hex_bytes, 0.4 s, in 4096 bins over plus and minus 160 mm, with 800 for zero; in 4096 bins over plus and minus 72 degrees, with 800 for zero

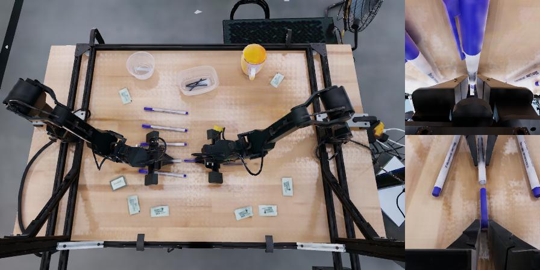R -21 962 220, -77 64 -2, -2 0 100, 7. L -120 962 217, 77 64 3, -3 -1 100, 8. Camera 972, -1 95 31, 100 1 0

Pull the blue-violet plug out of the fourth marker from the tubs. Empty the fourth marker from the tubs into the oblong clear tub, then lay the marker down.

7FD7FE7FD80180A7FABD78118057FF7F680B80BFFF
